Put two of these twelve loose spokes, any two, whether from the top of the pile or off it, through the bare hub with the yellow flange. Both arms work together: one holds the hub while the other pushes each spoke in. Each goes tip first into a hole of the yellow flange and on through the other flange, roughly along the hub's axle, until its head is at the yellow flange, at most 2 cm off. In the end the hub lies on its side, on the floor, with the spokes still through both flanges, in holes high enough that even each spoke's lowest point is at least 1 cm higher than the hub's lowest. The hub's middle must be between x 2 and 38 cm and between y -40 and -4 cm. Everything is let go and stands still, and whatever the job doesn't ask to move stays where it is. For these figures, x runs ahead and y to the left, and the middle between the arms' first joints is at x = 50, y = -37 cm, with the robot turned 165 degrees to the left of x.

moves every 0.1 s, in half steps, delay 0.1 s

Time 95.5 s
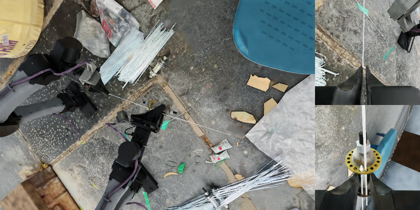C615 R444649215515550585506414550017 L393646221568549445481440422005

R427514514499508502490
R427512512498510501490
R429510513498510501490
R428512516498510501490
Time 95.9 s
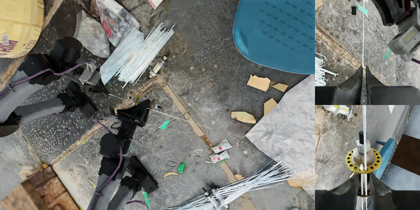C615 R429649218514550585506414550017 L393646221568549445481440423005

R428512518498508501490
R431512521498508501490
R454508521498508501490
R458504522499506498490
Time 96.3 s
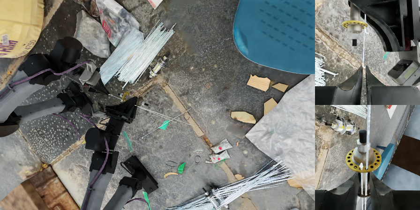C615 R417651219515551585507414550017 L393646221568549445481440423005

R462504521499506498490
R462502521
R466502520
R472502518
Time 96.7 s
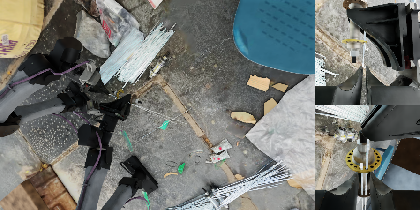C615 R410651221516550585507414550017 L393646221568549445480440423005

R476502517
R480502516
R480500516
R480500516
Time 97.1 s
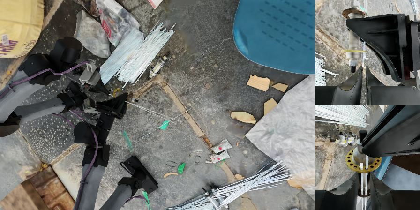C615 R407651222516550585507414550017 L393646221568549445480440423005

R479500514
R485500514
R489500513
R491500513
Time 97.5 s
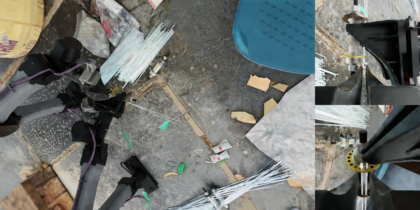C615 R405651222517550585508414550017 L393646221568549445481440423005

R491500513
R493500512
R493500512
R496498509
R502496506
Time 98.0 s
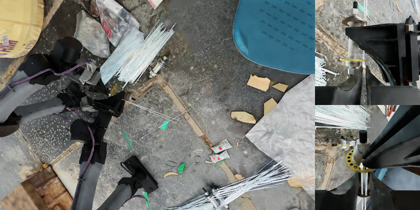C615 R404652223517551584508414551017 L393647221568549446481440422005

R502494506
R501494504 L502496499
R501496504
R501496502
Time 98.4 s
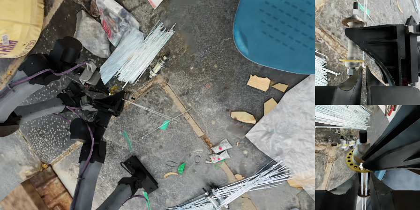C615 R404652224518551584507414551017 L393647221568550446481441422005

hold
hold
L499498498498500501514
L499498498498500501506
L501476512
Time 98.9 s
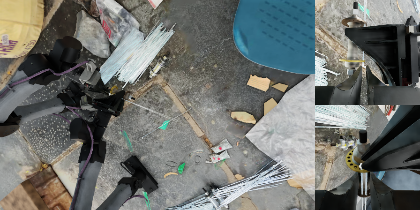C615 R404652224518551584507414550017 L393646221568549446481441422011

L504458528
R501506498 L501446541
R504516491493500498490 L496442545502502493500
R527520486489500499490 L473454522502502493515
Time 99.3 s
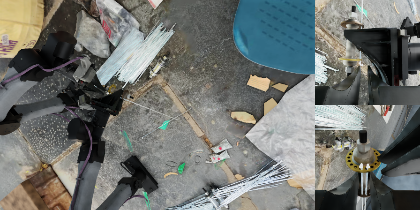C615 R403650225517549585508413548017 L392639224567550445483439423011

R550520486487500499490 L455464502504502493515
R565518486486498502490 L442468485505502495509
R565524488479494506490 L462472490510502491500
R549526491471488508490 L485482498511504489500
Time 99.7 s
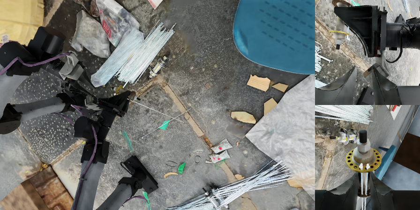C615 R411654223520556580507418556017 L384633224566550444484437424026

R535520501468484513490 L496496501506502492500
R526508518469482515490 L499498502
R525516524467482515490
R526532518465482516490
